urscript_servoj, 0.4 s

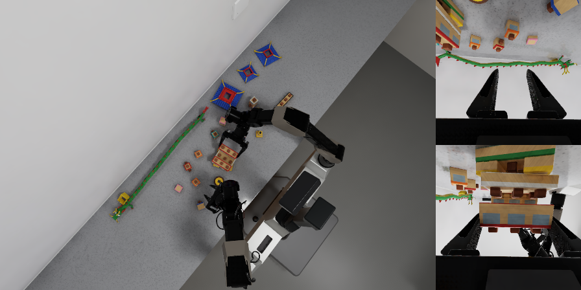R joints 22 133 -95 23 54 114, 377 -24 92, -14 86 -49, -99 -17 0, 95. L joints -45 96 -58 17 36 135, 319 179 155, 63 11 -77, -18 98 -1, 45. Camera 294 142 1303, 11 -12 -99, -75 -67 0
servoj([0.3839, 2.3180, -1.6575, 0.4096, 0.9398, 1.9887]) # right
rq_move(12) # right
servoj([-0.7792, 1.6695, -1.0094, 0.2884, 0.6247, 2.3520]) # left
rq_move(141) # left

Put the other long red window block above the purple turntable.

servoj([0.3834, 2.3145, -1.5999, 0.3443, 0.9588, 1.9963]) # right
rq_move(116) # right
rq_move(139) # left
